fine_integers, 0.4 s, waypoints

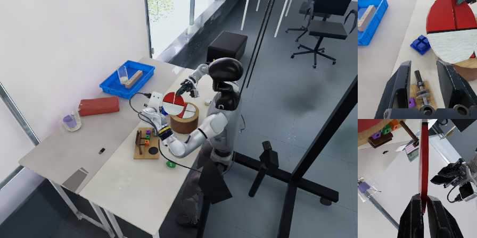R 259 -66 209, 32 91 -25, -63 40 66, 5. L 302 83 234, 21 -86 -46, -97 -14 -19, 26. Camera -102 813 966, 26 -66 -70, -93 -38 1
25945,-6598,20937,-4927,20096,13417,487,30237,8318,23368,16416,-16034,11857,2593

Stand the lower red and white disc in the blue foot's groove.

28300,-3909,23037,-10164,19937,10196,0,30453,8392,23372,16535,-15944,11901,2633
